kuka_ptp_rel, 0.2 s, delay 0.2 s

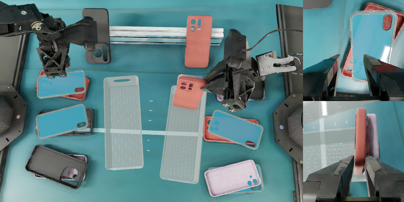R joints -25 -26 56 53 25 -56, 76 -147 151, -2 74 -67, 98 -12 -16, 11. L joints 34 -10 37 0 64 26, 153 239 101, -1 1 -100, -99 -15 1, 28. Camera -158 -31 790, 28 3 -96, 4 -100 -2

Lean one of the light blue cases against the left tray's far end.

R: PTP_REL {A1 0.00, A2 0.02, A3 0.00, A4 0.05, A5 0.00, A6 0.00}
R: GRIP(0.0)
L: PTP_REL {A1 0.10, A2 0.33, A3 0.92, A4 0.00, A5 -1.25, A6 0.12}
L: GRIP(28.8)
